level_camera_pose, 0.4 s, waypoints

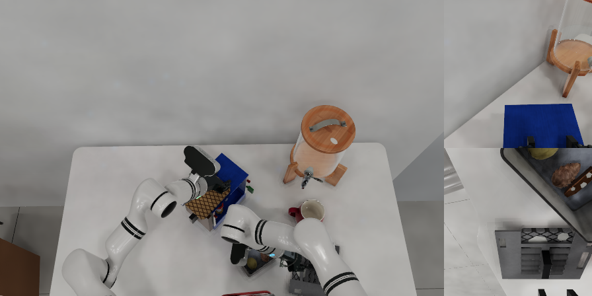R 237 1212 215, 66 74 -12, 18 0 98, 29. L -12 1104 437, 43 78 46, 74 0 -68, 44. Camera 1328, -1 90 44, 100 1 0
R559803304566574488518500598029 L497776359543578546574500432044

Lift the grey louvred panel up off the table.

R559803304566574488518500598030 L496777359542579545574500433044
